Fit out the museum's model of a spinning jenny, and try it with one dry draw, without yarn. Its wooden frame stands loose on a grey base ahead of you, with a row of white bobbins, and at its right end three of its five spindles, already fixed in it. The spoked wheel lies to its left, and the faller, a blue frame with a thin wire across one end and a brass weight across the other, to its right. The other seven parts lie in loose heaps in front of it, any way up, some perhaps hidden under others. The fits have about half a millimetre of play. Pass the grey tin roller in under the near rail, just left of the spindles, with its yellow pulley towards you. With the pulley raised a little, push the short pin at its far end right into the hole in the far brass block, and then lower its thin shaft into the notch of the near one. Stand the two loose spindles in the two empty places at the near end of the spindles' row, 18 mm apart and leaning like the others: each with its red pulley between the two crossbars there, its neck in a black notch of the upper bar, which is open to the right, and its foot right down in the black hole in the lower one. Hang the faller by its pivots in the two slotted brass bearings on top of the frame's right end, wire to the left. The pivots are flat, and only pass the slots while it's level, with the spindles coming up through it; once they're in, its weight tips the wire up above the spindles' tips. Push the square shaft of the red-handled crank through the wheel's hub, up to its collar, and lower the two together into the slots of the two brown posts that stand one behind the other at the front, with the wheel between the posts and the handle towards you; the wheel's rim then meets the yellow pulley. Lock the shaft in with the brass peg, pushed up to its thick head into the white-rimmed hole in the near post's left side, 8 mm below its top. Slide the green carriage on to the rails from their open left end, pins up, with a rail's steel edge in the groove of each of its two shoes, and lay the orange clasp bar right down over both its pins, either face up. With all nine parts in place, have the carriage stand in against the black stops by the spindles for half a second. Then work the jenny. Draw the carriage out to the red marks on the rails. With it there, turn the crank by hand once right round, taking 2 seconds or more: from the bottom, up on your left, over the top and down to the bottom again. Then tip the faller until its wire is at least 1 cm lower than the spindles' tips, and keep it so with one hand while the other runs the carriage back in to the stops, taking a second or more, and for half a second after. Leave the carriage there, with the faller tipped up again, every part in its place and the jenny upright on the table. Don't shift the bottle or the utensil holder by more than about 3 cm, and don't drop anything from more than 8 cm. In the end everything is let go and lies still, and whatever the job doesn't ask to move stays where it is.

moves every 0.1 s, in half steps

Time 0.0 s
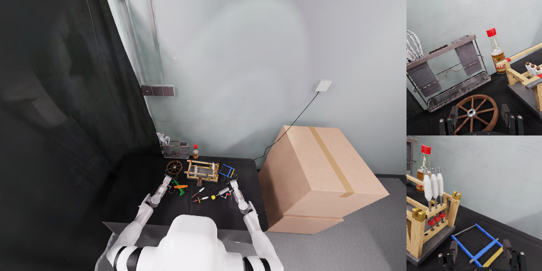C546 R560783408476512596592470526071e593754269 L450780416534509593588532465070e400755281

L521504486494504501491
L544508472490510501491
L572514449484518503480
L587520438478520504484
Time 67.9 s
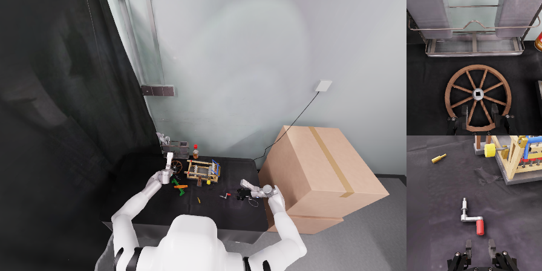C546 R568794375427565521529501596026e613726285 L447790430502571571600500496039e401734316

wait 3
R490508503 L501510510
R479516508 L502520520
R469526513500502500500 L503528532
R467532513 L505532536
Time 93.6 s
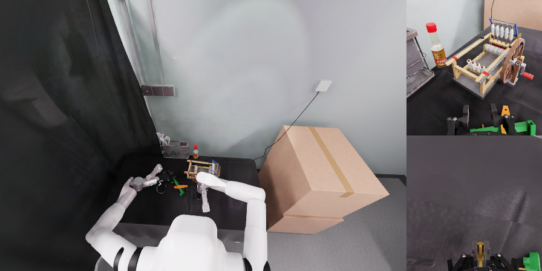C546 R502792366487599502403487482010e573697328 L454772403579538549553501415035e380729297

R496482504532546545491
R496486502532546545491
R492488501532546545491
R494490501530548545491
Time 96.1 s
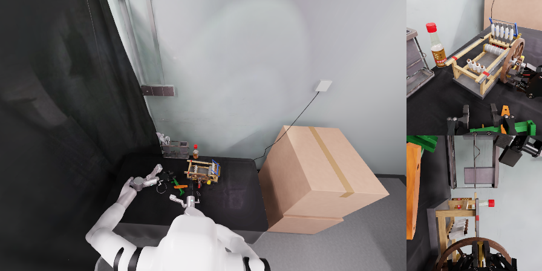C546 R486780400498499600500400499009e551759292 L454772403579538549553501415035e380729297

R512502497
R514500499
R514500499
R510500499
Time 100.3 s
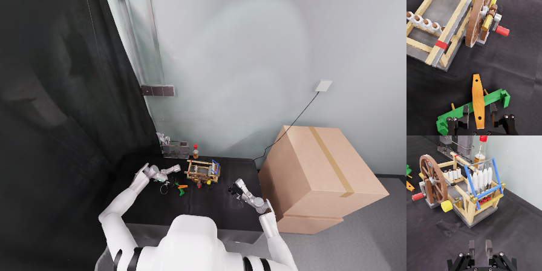C546 R559774385444543571574488566017e607743259 L461788391559581508528489405035e390723315

R583492510480500528500 Le498488504
R539496506489500515500 Le498488504
R517498507
hold
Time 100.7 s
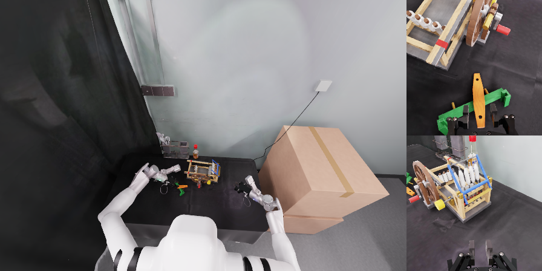C546 R567773386440542568575499566017e608742261 L460788391558581509528490405035e390722315

hold
hold
hold
hold
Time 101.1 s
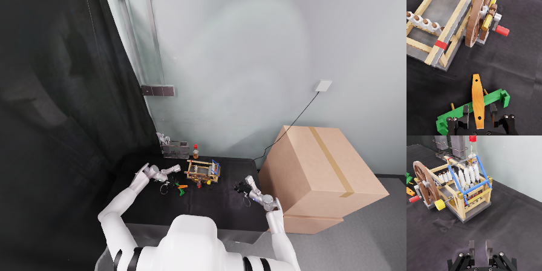C546 R567773386440542568575499566017e608742261 L461788391559581508528489405035e390722315

hold
L508510503498498500500
L516522503496496500500
L528534501494496501500
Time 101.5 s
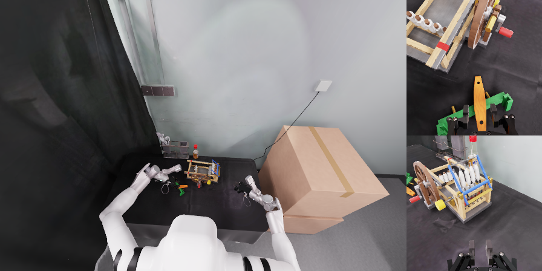C546 R567773386440542568575500567017e608742261 L463790392558581509530489405035e391723316

L530542499494496501500
L528538499
L524534498
L518524498
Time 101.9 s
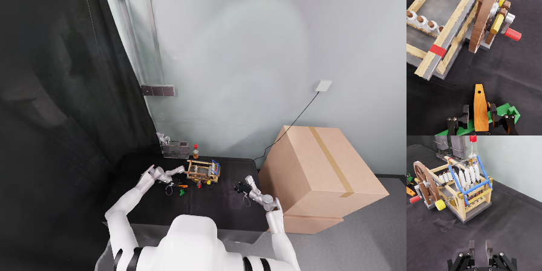C546 R567773386440542568575500567017e608742261 L468797393558581508531487406035e396726318

L512520497
L506512497
L502506498
L500504498498500500465
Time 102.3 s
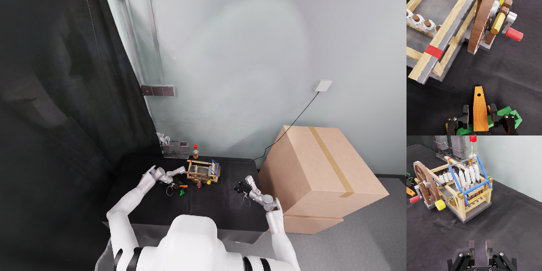C546 R567773386440542568575500567017e608742261 L469798393558581508532487406029e397726319

L502504498498500500465
L502502498500500500477
L502500498500500500479
L500502498500500500479
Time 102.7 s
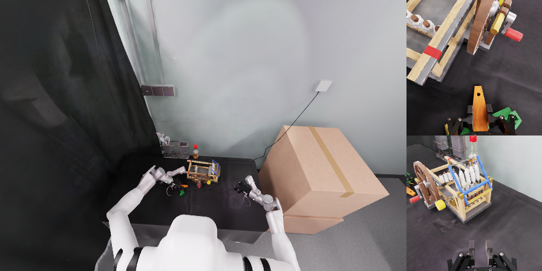C546 R567773386440542568575500567017e608742261 L469798392558581508531486406021e397726319

L498502500500500500479
L500470500
L500440500
L501450506
L501478506
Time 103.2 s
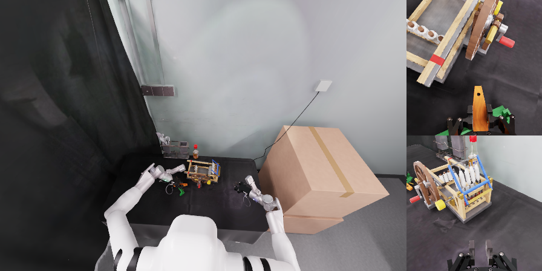C546 R567773386440542568575500567017e608742261 L469791392558581508531487406021e394724318

hold
hold
L512480477507496493490
L524462452515490487490
L534462415522486478490
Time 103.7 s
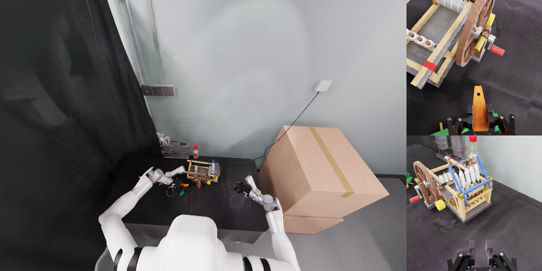C546 R567773386440542568575500567017e608742261 L472786387563576518536492407021e388726310

L544466392526482472490
L538530394522486476490
L530588411516490480490
L517598440505494489490
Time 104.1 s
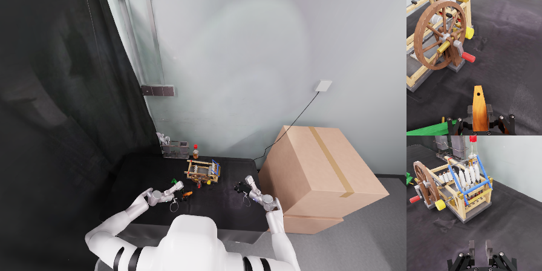C546 R567773386440542568575500567017e608742261 L479792371571560536545500411021e379731292

L509580463500498496490
L505544489
L501530492
L502512498
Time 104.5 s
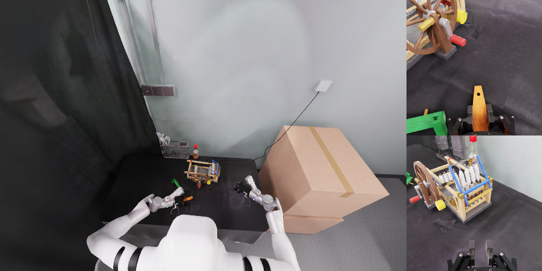C546 R567773386440542568575500567017e608742261 L480801368572559537545500411021e381734290

L502506498
L502502500500500500514
L502500500500500500513
L502500498500500500511
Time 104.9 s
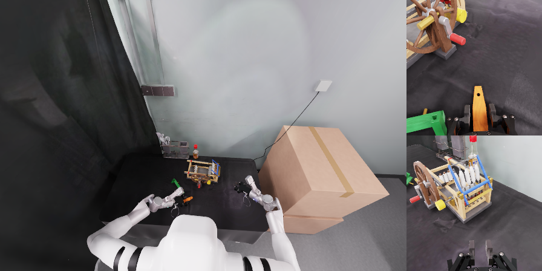C546 R567773386440542568575500567017e608742261 L480801368572559537545500411032e381734290

hold
hold
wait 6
L492482497
L485464491
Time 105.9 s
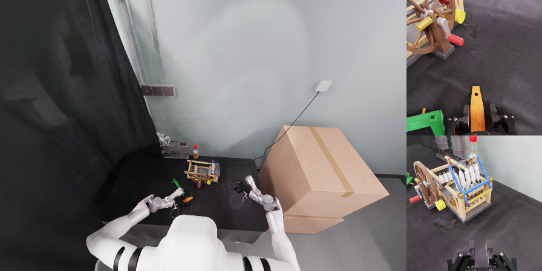C546 R567773386440542568575500567017e608742261 L480800366572560536545500411033e380733290

L468436505495494511500
L457416518488488521500
L454406542485484532490
L453416553481480538490
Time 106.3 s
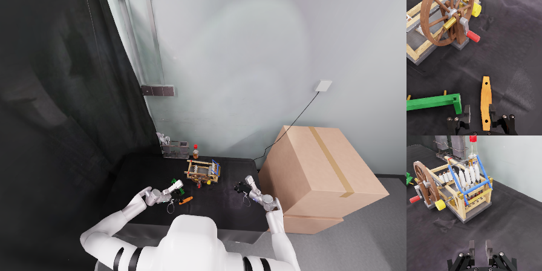C546 R567773386440542568575500567017e608742261 L470787369554577533554498416028e377727292

L467456551487484531493
L478494542490488523500
L488510521493492513500
L501498510
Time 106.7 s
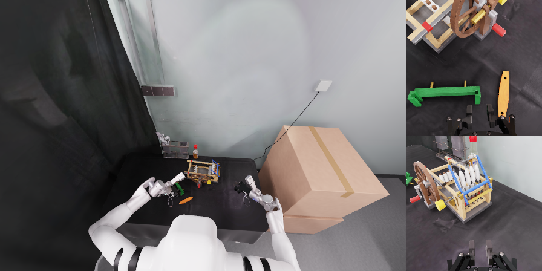C546 R567773386440542568575500567017e608742261 L465785375540586531561500420024e381728300

L500496504
L500496504
L500496504
hold
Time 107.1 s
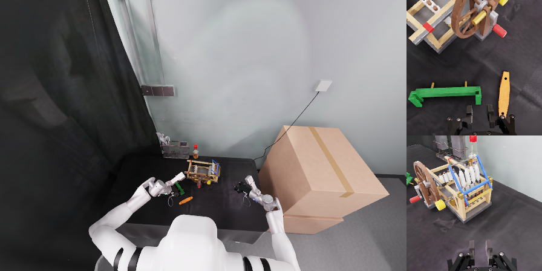C546 R567773386440542568575500567017e608742261 L465785376540586531561501421024e382728300

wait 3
L506512503
L513526507
L517538510
L519546512
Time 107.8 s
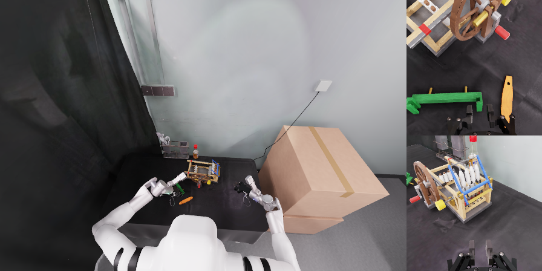C546 R567773386440542568575500567017e608742261 L468790378540586532561501421024e384730302

L519542510e514502519
L517536507e512498519
L509524509
L507516505
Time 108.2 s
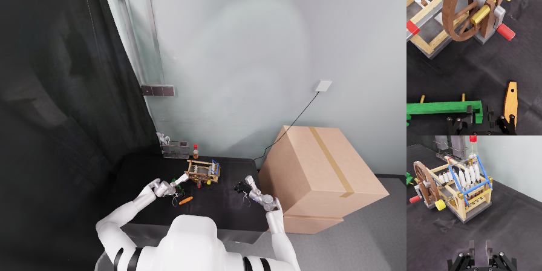C546 R567773386440542568575500567017e608742261 L471796379540586531561500421024e386731305

L502508504
L500504502
L500502502500500500476
L500500500500502500476
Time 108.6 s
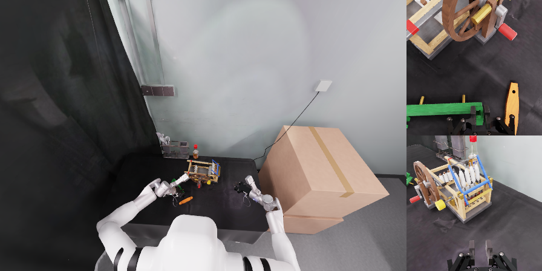C546 R567773386440542568575500567017e608742261 L471797380541586531561500421012e387731305

L500500500500502500487
L500500502500500500490
L498500502500500500490
L500500500500500500490
L500470500
L500440500
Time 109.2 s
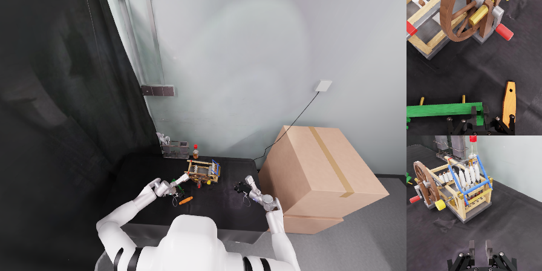C546 R567773386440542568575500567017e608742261 L471794379540586530560499420010e386730305

L501450506
L501480506
hold
hold
L490502497500516500490
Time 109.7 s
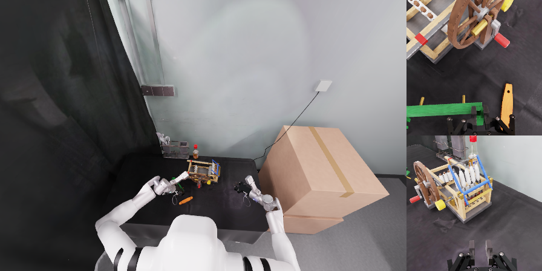C546 R567773386440542568575500567017e608742261 L471789379542586529558499419010e386728306

L482504496500534500490
L462506499502548502490
L454506498502560500490
L448508499500564500490
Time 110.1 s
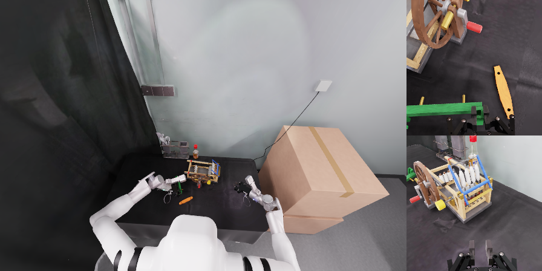C546 R567773386440542568575500567017e608742261 L465791377552585511522499403010e383719310

L448510499500562502490
L466522501502544502490
L480534502502526500490
L492532499498512500490
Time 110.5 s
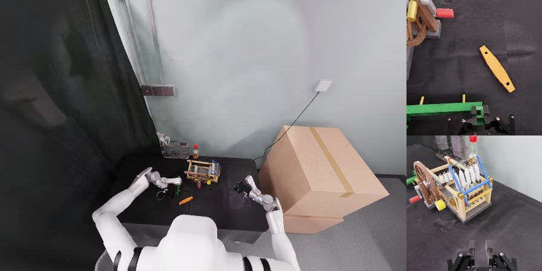C546 R567773386440542568575500567017e608742261 L459795377553585498494501400010e386717314

L496524498
L502514496
L500508496
L500504498500500500514
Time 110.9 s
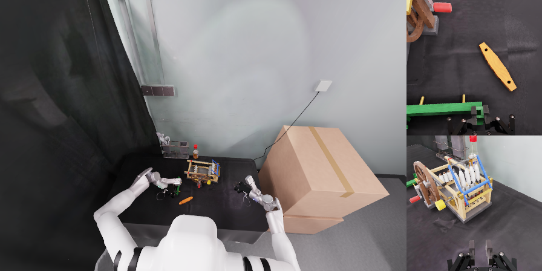C546 R567773386440542568575500567017e608742261 L459797377552585497494500400011e387718315

L500504498500500500513
L500504498500500500511
L500502498
hold
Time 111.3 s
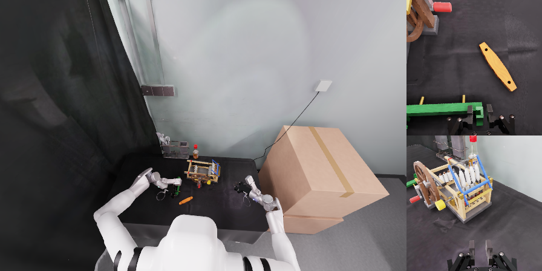C546 R567773386440542568575500567017e608742261 L459797377553585497494500400022e386717314

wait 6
L494480501
L488458501
L491446511512480501500
L500444520522458500500
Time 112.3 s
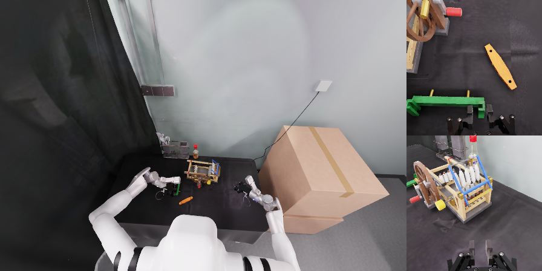C546 R567773386440542568575500567017e608742261 L457790379552585507505506400022e382715310

L505464512526448500500
L511482509528444501500
L514492505526444502500
L518492504526444502500
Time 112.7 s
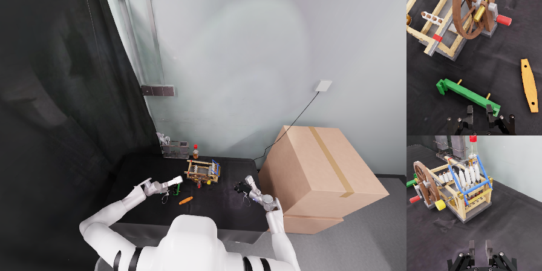C546 R567773386440542568575500567017e608742261 L458785384539580546545527415022e377718300

L518498504528442501500
L522502502528442499500
L522510502528440499500
L522518502528436499500e585624482
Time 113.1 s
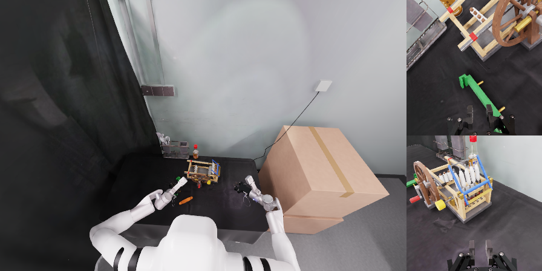C546 R567773386440542568575500567017e608742261 L460784387512567573574543448022e384734296

L524534502528434497500e612630478
L526546502528434497500e636626471
L528550495518452496500
L522542498512466497500
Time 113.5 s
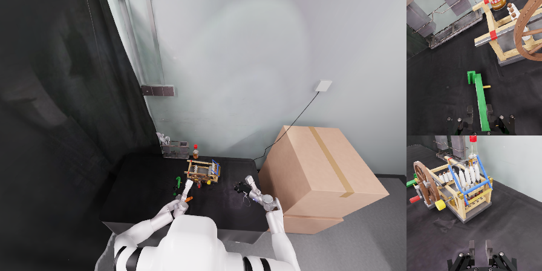C546 R567773386440542568575500567017e608742261 L463791389480551583587549491022e405754292

L508520501506482499500
L510512497e523516486
Le509508487
hold
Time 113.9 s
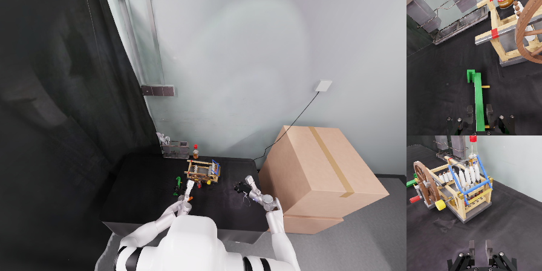C546 R567773386440542568575500567017e608742261 L464793389476550583587549495022e411757291

hold
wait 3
L497506512
L494514525
L489518537502502500500
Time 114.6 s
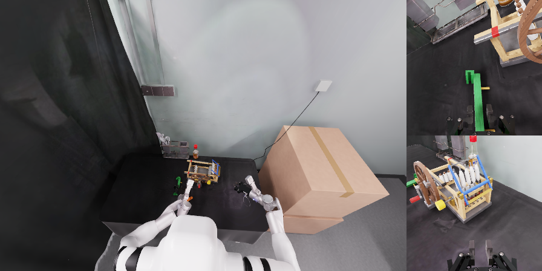C546 R567773386440542568575500567017e608742261 L463795392477551583587548495022e411757292

L490522541e511502505
L487522537e516506501
L489522529
L492514521
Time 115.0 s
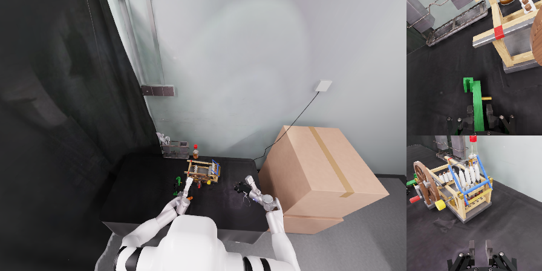C546 R567773386440542568575500567017e608742261 L461799399477551583587549494022e413757293

L494506519
L497504508
L498504502
L500504498500500500478
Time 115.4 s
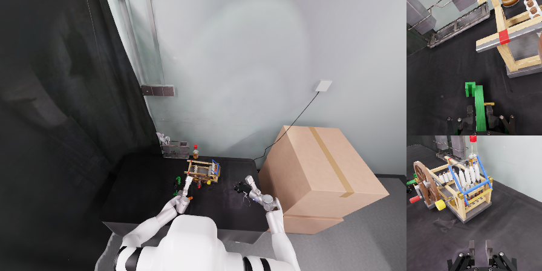C546 R567773386440542568575500567017e608742261 L461799401477550584587548495018e413757294

L500504498500500500478
L500504498500500500487
L500504498500500500487
L500504498500500500487
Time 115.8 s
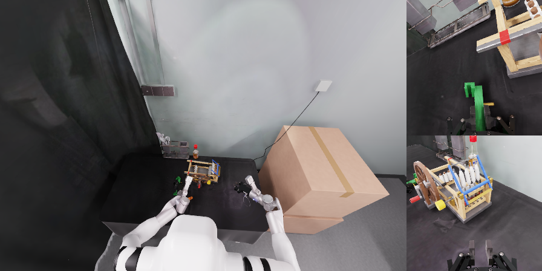C546 R567773386440542568575500567017e608742261 L461799401477550584587548495013e413757294

L500486498
L500468498
L500444502
L498430504e507506493
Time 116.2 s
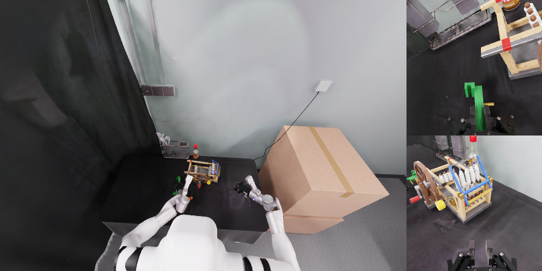C546 R567773386440542568575500567017e608742261 L461793400477550583587549494013e413757294

L499450506e509506493
L502482502
hold
L500496502
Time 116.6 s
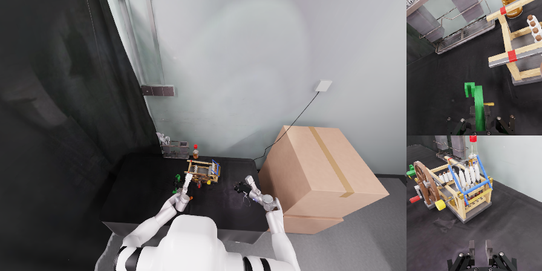C546 R567773386440542568575500567017e608742261 L461789400477550584587548495014e413757293

L498496502
L498496502
L500496502
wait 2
L501494512498500482490
L502492522497500462490
L495486537495500444490
L496488545494500432490
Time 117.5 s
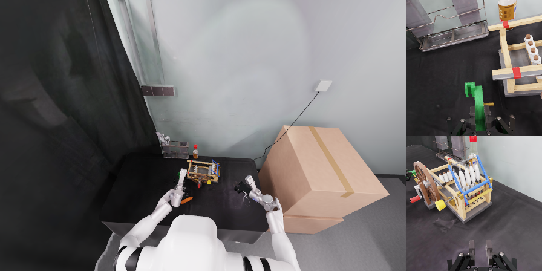C546 R567773386440542568575500567017e608742261 L463788405497558582598517492013e410756293

L489482551495498428490
L488484549493498428490
L488486547493498428490
L488486549493498428490
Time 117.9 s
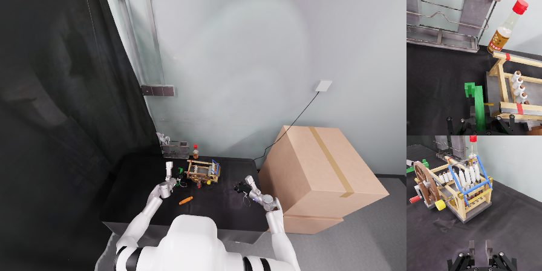C546 R567773386440542568575500567017e608742261 L464784415529555578593463491013e407755292

L488488549491498428490
L491484551491498426490
L491482553493498426490
L493484553493498428490
